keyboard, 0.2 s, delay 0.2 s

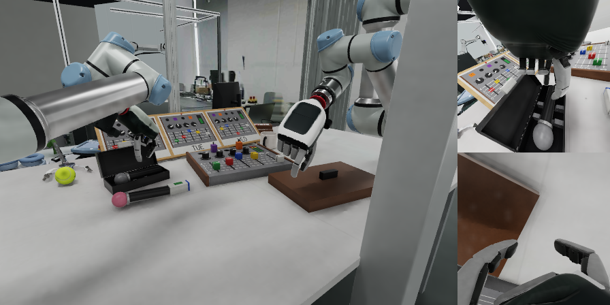R 210 277 684, -10 99 9, -65 0 -76, 48, tips 29 100 208, 31 161 208, 11 102 144, -14 105 142, -31 108 141. L -318 300 866, -12 99 1, 24 2 97, 46, tips -31 93 213, -33 151 214, -14 98 148, 10 103 143, 26 109 141. Camera 398, 0 31 95, 100 0 0

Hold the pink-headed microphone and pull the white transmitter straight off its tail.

R> z6 L> d13 f13 s28 k1 q9 l1 z8
